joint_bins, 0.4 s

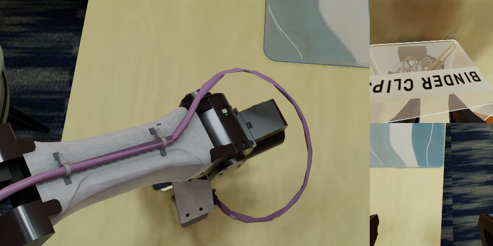R joints -14 75 91 -78 -6 -12, 279 -358 305, 48 -1 -88, 0 -100 1, 90. L joints -60 122 87 -65 -19 92, 224 28 36, 19 30 -93, -47 86 18, 26. Camera 60 -12 789, 27 2 -96, 6 -100 0

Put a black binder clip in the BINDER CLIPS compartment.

128 128 128 128 128 128 255 126 126 142 111 128 125 72
